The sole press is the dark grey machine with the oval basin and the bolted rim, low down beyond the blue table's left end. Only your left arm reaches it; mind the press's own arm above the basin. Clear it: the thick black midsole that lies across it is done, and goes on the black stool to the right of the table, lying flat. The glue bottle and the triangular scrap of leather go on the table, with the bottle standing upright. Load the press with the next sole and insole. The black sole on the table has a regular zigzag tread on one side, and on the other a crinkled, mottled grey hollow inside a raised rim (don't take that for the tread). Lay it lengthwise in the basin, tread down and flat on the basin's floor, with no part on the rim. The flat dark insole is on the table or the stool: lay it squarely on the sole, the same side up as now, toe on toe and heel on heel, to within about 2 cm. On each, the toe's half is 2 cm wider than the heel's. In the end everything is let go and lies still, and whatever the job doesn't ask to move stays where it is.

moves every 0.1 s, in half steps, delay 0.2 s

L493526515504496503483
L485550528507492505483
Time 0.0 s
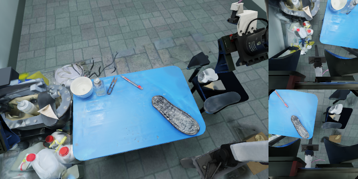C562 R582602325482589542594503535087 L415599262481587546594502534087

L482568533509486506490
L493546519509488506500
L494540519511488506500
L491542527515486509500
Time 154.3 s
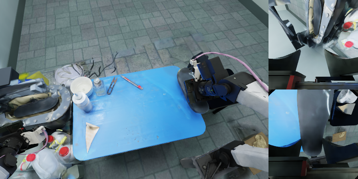C562 R576654320499590543597491523074 L370663284470561574522579443086

R571492533508488503490 L502504498
R552490526508488503490 L502504498
R550494525506486503490 L502504498
R556500528506486503490 L502504498
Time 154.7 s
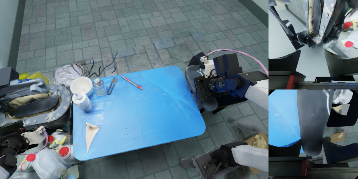C562 R589654325499590544597491522074 L370663284470561573522579443086

R571504535506488503490
R552500530504488501490
R549498531506486503490
R556494541509486504490
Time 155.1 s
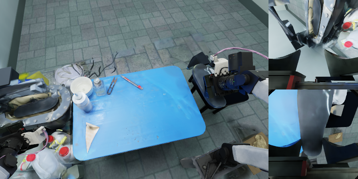C562 R600657327498590543597491523074 L370664284471561573522579443086

R574490550511490504490
R555482546512488502490
R554480552514488501490
R559482555514488501490
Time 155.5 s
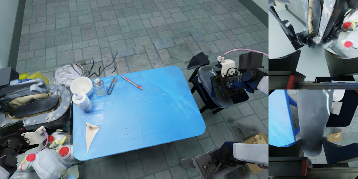C562 R609660329497591541597493523074 L370664284471561573522579443086

R577488559514490501490
R559486547512490500490
R558486549514488501490
R563486554514488502490
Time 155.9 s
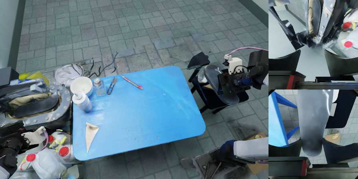C562 R619662333496591541597493524074 L370664284471561573522579443086

R579490559514490502490
R562488548514492501490
R561490548514490501490
R566492551514490501490
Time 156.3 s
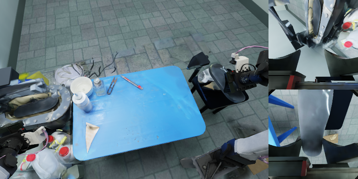C562 R631665338495591541597494525074 L370664284471561573522579443086

R581498555514492501490
R563494544512492500490
R561496544512492500490
R566498549514490501490
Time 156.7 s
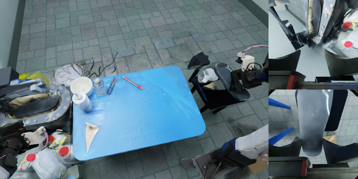C562 R641669342494591541597495525074 L370664284471561573522579443086

R578506551514492501490
R560502539512492500490
R558506539510492500490
R563508544512492500490
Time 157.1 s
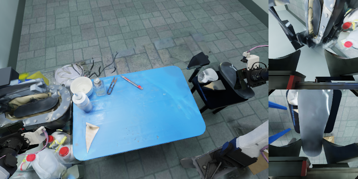C562 R650672346494591542596494526074 L370664284471561573522579443086

R577516548512492500490
R559512533510494502490
R555518532510494502490
R554522536512492502490
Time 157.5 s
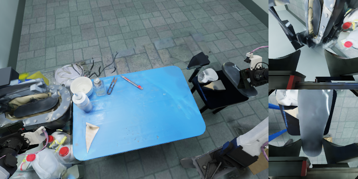C562 R661679350494591542596494527074 L370664284471561573522579443086

R566532542512492502490
R551522532512494502490
R542526526510494502490
R533524528512494500490
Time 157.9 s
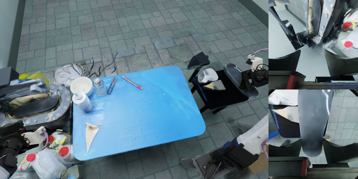C562 R668685353493591542596495528074 L370664284471561573522579443086

R535526531512494500490
R528520525512496500490
R524516523512496500490
R520508522513496498490
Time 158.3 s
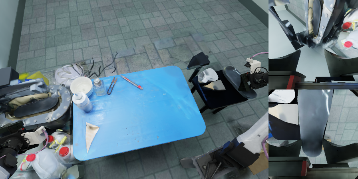C562 R671693354492591541596496528073 L370664284471561573522579443086

R518506522512496500490
R515504519512496500490
R515504519512496500490
R513504519512496500490
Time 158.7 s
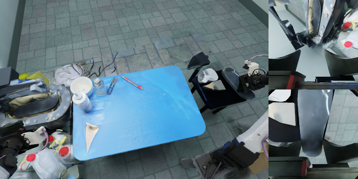C562 R672698355492591541596495529073 L370664284471561573522579443086

R512506514510496502490
R508510512509496504490
R508506512509498504490
R510498512510498502490
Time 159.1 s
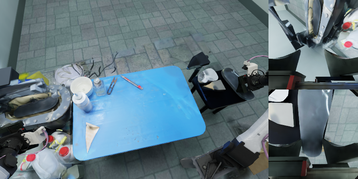C562 R673700355492590542596495529073 L370664284471561573522579443086

R510492512510498502490
R508492510510498502490
R508492510508498501490
R506492509508498503490
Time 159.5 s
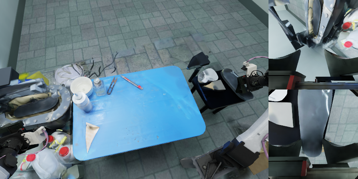C562 R673701356493590543596494529073 L370664284471561573522579443086

R507492507508498503490
R507492507508496503490
R507492507508496503490
R506492509508498503490
R507492507508498503490
R507492507508498503490
R506492509508498503490
R507492507508498503490
R507492507508498503490
R507492507508498503490
R507492507508498503490
R507492507508498503490
R507492507508498503490
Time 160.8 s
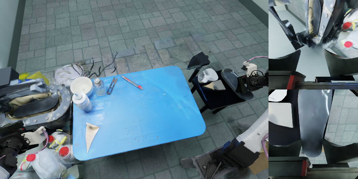C562 R673700356493590543596494529073 L370664284471561573522579443086

R504494509506498501490
R502494511
R502494511
R503496509
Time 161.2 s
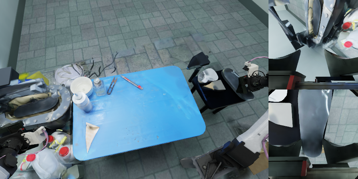C562 R674700356491589545596495529073 L370664284471561573522579443086

R503494509
R503496509
R504510511
R504524513
R504534513
R502534511
R502520513
R500520510
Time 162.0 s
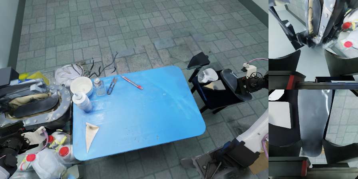C562 R674704356491589545596495529073 L370664284471561573522579443086

R501520508
R501518508
R499518506
R499520506
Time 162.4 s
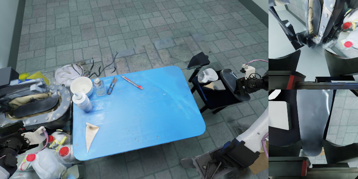C562 R674707357491588546596495529073 L370664284471561573522579443086

R499520506
R499522504
R497524504
R497524504
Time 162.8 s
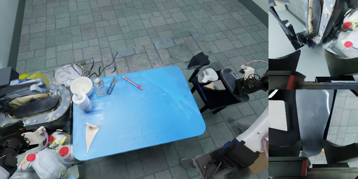C562 R674709357491588546596494529073 L370664284471561573522579443086

R497522504
R497522504
R497522504
R497522504
R497522504498498500514
R497522504498498500514
R497520504498498500512
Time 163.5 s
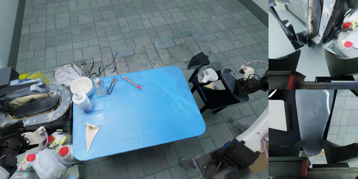C562 R674709357491588546596494529074 L370664284471561573522579443086

R497514504
R497512504
R498512502
R496512501
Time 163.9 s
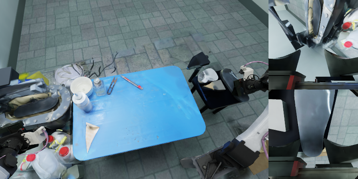C562 R675710357491588546596495529086 L370664284471561573522579443086

R496512501
R496512501
R496512501
R496512501
R498512500
R500512500
R498512498
R497512495
R497512495
R497512493
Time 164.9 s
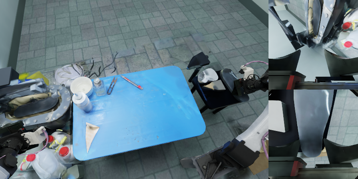C562 R675710358491588547596494529086 L370664284471561573522579443086

R504486503503500496500
R512462512505500493500
R517440517508500489500
R522416524513500486500
R527392529515500484500
R532368534518500481500
R524350525517500483500
R512342510513500486500
R496350491508500491500
R484366475503500494500
